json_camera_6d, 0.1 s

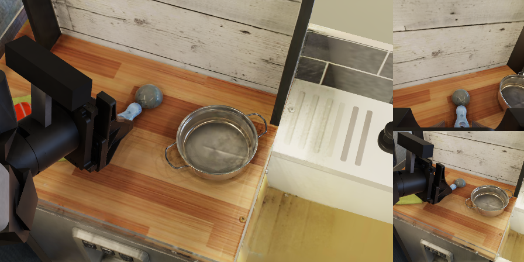R -104 -14 676, 58 -47 67, 79 52 -33, 40. Camera 596, 0 -50 -86
{"arm": {"position": [-0.104, -0.014, 0.676], "rotation": [0.194, -0.718, -0.669, 0.791, 0.518, -0.326], "gripper": 0.040}}

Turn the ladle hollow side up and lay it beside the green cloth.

{"arm": {"position": [-0.100, -0.012, 0.684], "rotation": [0.200, -0.720, -0.665, 0.797, 0.514, -0.317], "gripper": 0.040}}
